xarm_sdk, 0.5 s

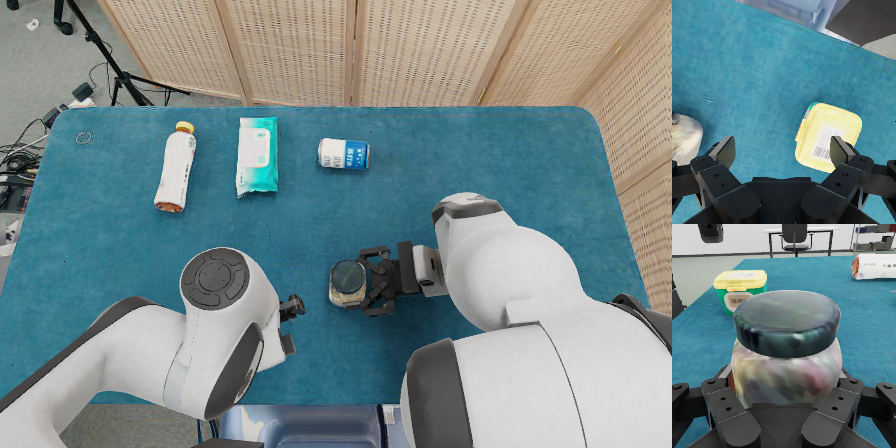R 422 -4 45, -13 92 -38, 99 13 -3, 72. L 319 137 142, -1 0 -100, -40 92 1, 85. Camera 234 5 876, 36 3 -93, 8 -100 0
right.set_servo_cartesian([421.6, -4.1, 45.4, -174.9, -67.6, 92.6])
right.set_gripper_position(724)
left.set_servo_cartesian([318.5, 136.5, 141.5, 179.6, -0.6, -156.2])
left.set_gripper_position(848)

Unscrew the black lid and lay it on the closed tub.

right.set_servo_cartesian([345.3, 48.4, 59.5, -179.7, -68.0, 90.8])
right.set_gripper_position(323)
left.set_servo_cartesian([326.7, 91.4, 140.2, 179.7, -0.2, -143.1])
left.set_gripper_position(850)
